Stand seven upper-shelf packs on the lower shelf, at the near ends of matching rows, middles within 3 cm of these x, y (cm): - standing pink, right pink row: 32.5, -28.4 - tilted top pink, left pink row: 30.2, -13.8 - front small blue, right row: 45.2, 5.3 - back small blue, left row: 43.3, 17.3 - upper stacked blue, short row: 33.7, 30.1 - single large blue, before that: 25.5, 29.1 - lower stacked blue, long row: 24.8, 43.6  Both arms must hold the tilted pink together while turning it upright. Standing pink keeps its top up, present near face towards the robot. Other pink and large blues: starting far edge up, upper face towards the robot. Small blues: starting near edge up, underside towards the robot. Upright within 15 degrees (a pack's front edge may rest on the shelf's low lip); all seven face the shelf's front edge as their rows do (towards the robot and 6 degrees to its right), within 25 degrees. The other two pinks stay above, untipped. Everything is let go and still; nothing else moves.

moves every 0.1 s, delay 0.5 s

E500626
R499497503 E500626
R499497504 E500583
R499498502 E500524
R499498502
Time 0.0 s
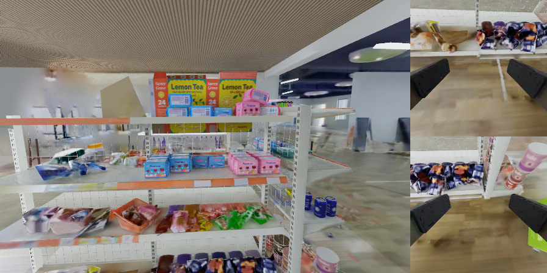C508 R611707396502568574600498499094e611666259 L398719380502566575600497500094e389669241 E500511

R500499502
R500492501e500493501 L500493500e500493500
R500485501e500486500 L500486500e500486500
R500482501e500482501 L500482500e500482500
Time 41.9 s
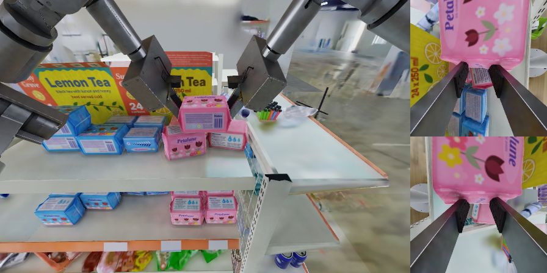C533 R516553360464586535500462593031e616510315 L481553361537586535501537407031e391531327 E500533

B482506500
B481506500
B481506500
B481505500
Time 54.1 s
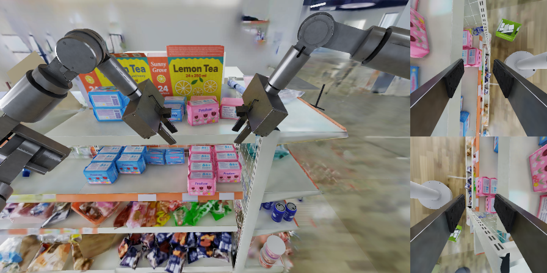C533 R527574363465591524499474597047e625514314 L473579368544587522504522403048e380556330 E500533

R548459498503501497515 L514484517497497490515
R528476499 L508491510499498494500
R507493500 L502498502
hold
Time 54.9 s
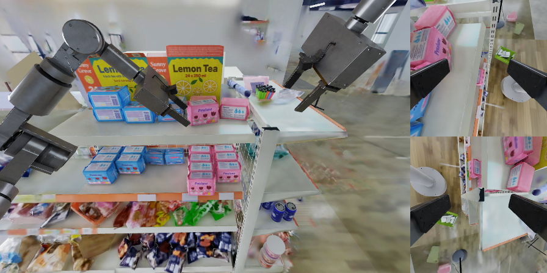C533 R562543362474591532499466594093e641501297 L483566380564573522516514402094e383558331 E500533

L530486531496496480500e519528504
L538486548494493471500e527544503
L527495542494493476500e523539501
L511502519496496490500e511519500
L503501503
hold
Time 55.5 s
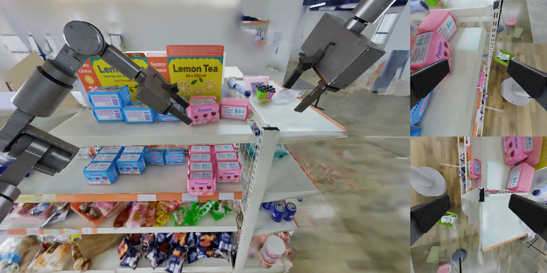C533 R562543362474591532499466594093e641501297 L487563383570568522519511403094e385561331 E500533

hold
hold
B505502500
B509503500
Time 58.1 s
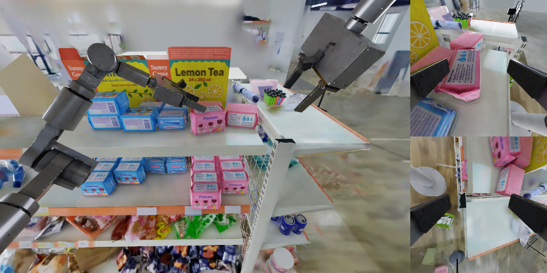C533 R562543362474591532499466594093e641501297 L495562397583550524528499404094e392573332 E500533

B513504500
B509503500
hold
hold
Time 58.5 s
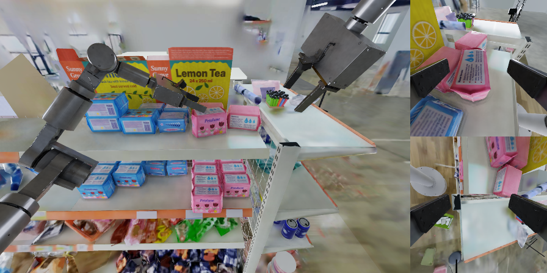C533 R562543362474591532499466594093e641501297 L495562397583550524528499404094e392573332 E500533

hold
hold
L505512501
L510524501501501500500
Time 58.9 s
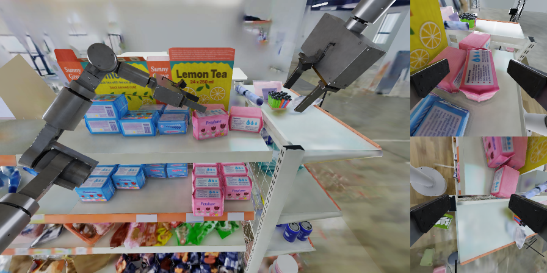C533 R562543362474591532499466594093e641501297 L495562397583550524528499404094e392573332 E500533

L511526502
L512522504
L513520503
L513520503
L507511502500500500470
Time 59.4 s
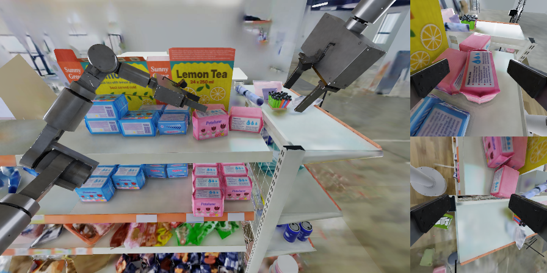C533 R562543362474591532499466594093e641501297 L496562397584549524528499404094e392574332 E500533

L502503501500500500470
L500500500500500500487
L500500500500500500494
L500500500500500500495
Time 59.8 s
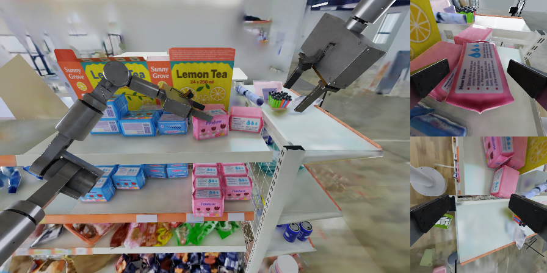C533 R562543362474591532499466594093e641501297 L502573398584549524527500404094e395580331 E500533

hold
hold
L500490499500500500506
L500480497
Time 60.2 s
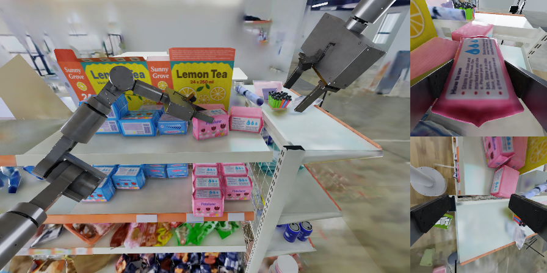C533 R562543362474591532499466594093e641501297 L503575398584549523527499404069e397581331 E500533

L500476496
L500476496
L500486498
L500495499
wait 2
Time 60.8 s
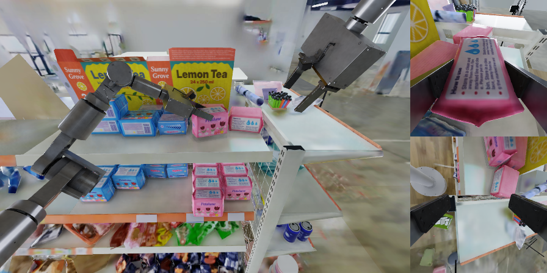C533 R562543362474591532499466594093e641501297 L503571398583550524527500404069e397579331 E500533

hold
L507499474501502500500
L512499448501504500500
L514500439501505500500
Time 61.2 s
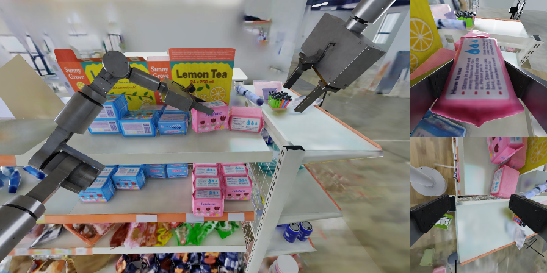C533 R562543362474591532499466594093e641501297 L503566397583550524527500404069e397575332 E500533

L514501440502505501500
L513500439502505501500
L513499439502505500500
L514500440502505500500
L514500440501505501500
L513507447501505500500
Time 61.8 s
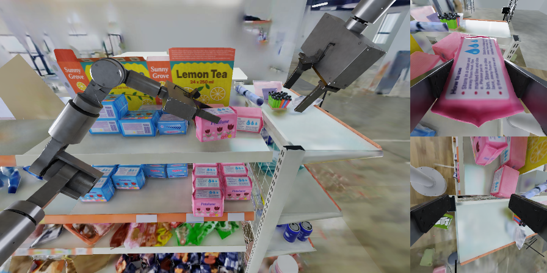C533 R562543362474591532499466594093e641501297 L509565375585550519521501402069e395580331 E500533

L513515454502504500500
L512532470
L511545483501502500500
L509556493
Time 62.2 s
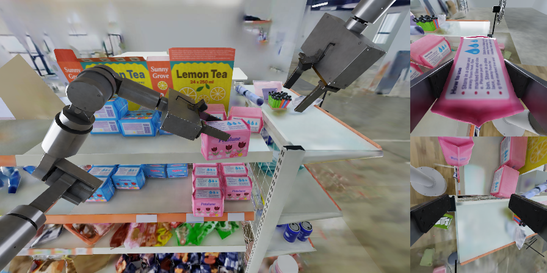C533 R562543362474591532499466594093e641501297 L514565350586550514515503401069e396584330 E500533

L509561498
L509563500
L509564500
L509564499
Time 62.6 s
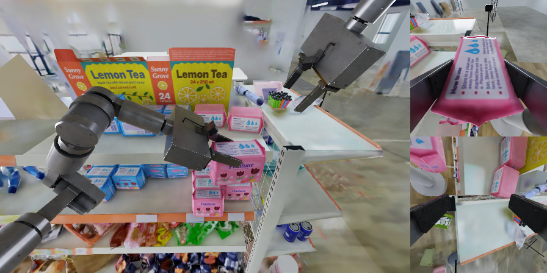C533 R562543362474591532499466594093e641501297 L520574333586550511510505401069e399592328 E500533

L508562499
L508563500
L509564500
L509563500e500533467
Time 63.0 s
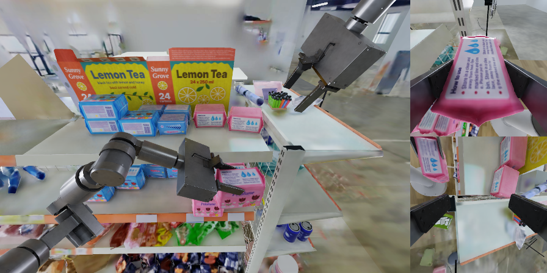C533 R562543362474591532499466594093e641501297 L524599332586550510509505401069e398612319 E500533

L508562500
L510554510
L511545521
L513531537
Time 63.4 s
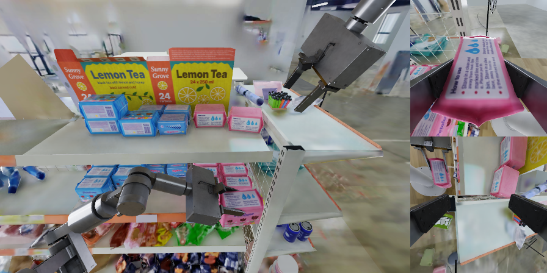C533 R562543362474591532499466594093e641501297 L527625332586549511509505401069e396629307 E500533

L514519550
L513509553
L511504549
L508502537
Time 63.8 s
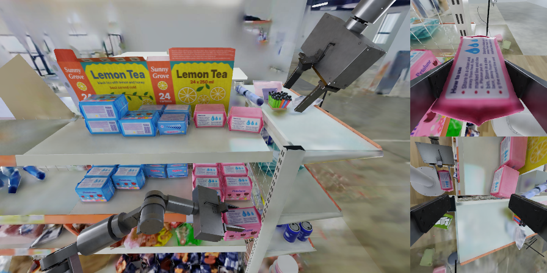C533 R562543362474591532499466594093e641501297 L531651336586550511509505401069e397638297 E500533

L506503529
L504506516
L502508507
L501505502
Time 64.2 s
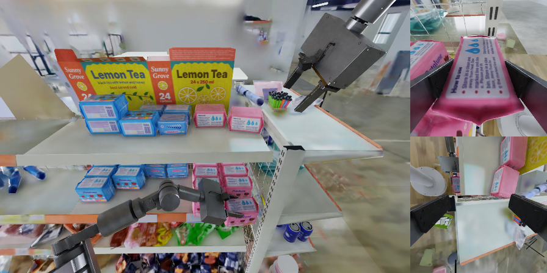C533 R562543362474591532499466594093e641501297 L536660356586550511509505401069e402632304 E500533

hold
hold
hold
L500501500500500500520
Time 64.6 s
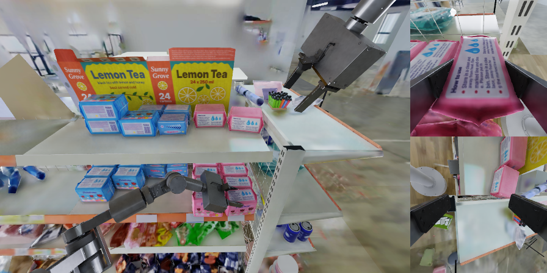C533 R562543362474591532499466594093e641501297 L538662366586550511510505401069e408627308 E500533

L500500500500500500520
L500500500500500500507
hold
hold
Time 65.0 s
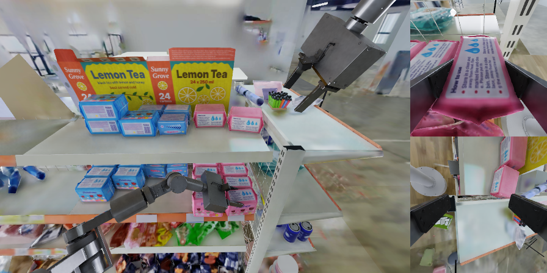C533 R562543362474591532499466594093e641501297 L538662367586550511510505401069e409627308 E500533

hold
L496487498500500498500
L491475496500500496500
L492479480500500496500
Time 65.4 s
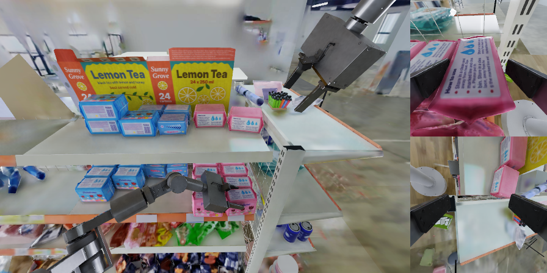C533 R562543362474591532499466594093e641501297 L538662367586550511510505401088e409627308 E500533

L494487465
R495502501 L498493451500501502500
R490504503501500499500 L501493444500502504500
R477510508502501497500 L504488445499505509505
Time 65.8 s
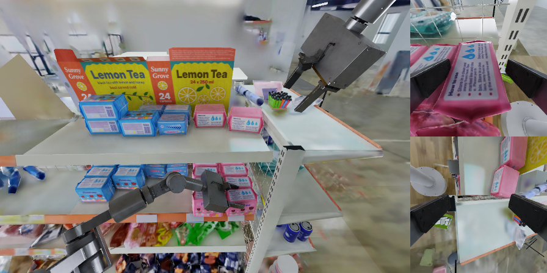C533 R562543362474591532499466594093e641501297 L538658366587548511509505401088e407628308 E500533

R466514511502502496500 L505481449499506514505
R454519514502501495500 L498467462500505511500
R447522517502501494500 L492457474501503507500
R443524518502501494500 L485450484502501503500
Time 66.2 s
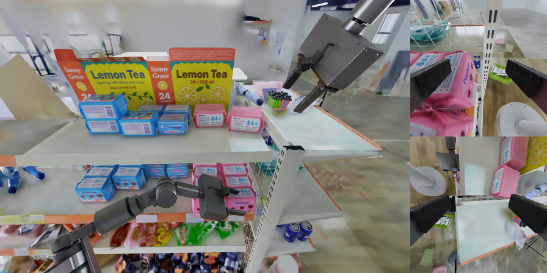C533 R560544362474591532499466594093e639501298 L536651350588547510509504401088e401631304 E500533

R443524517503502494500 L482446489
R444524517503502494500 L481445490502501500500e493470522
R444524517502501494500 L480445490e494466522
R469514508501500497500 L481445491502500500500
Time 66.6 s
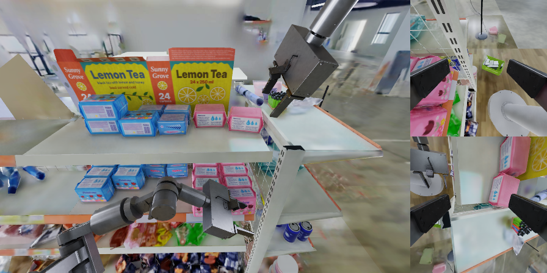C533 R545550368480591535499464593093e625499303 L536642330580560503501502400093e404627308 E500533

R490506501 L481444490
L481444490502500500500
L481444489
L489468494
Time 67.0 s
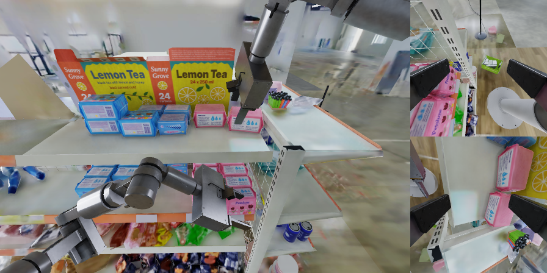C533 R522560376489591539499460592093e601501310 L529620324579561503500505400093e403616317 E500533

L497491498
hold
hold
hold
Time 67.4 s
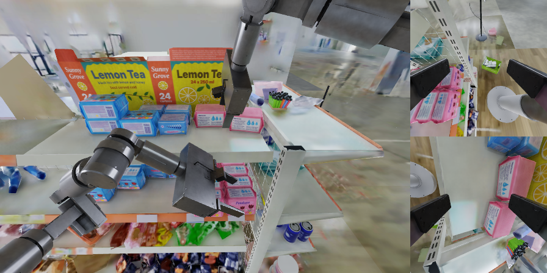C533 R515563377490591540497460592093e591503311 L520596320579561505501506400093e402602324 E500533

B501505500
B502509500
B503514500
B504517500
B504518500
B504519500
B504519500
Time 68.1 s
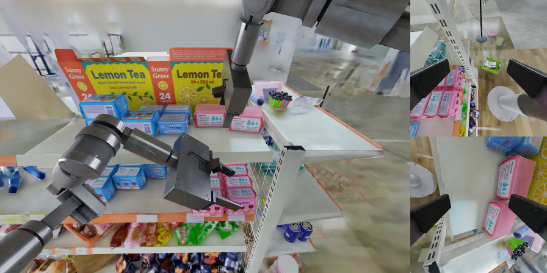C533 R515563377490591540497460592093e591503311 L519590319579561505501508400093e401596327 E500533

B505519500
B505519500
B505518500
B504518500
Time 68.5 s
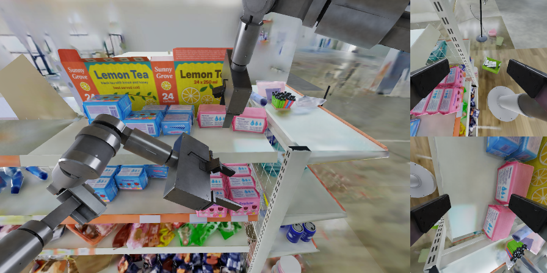C533 R515563377490591540497460592093e592503311 L519590319579561505501508400093e401596327 E500533

B504518500
B504519500
B504519500
B505519500
